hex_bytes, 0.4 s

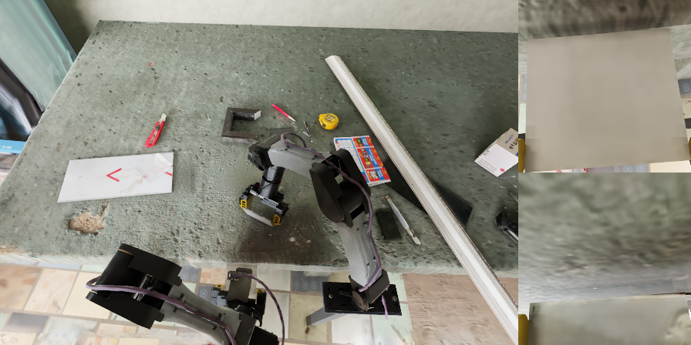R 21 805 350, -22 83 -51, 88 -5 -47, 90. L -37 836 133, 5 78 62, 99 2 -10, 90. Camera 835, 2 84 53, 100 -2 0

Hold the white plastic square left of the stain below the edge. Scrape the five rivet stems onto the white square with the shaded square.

8038058138088028013368027FB813800800800331
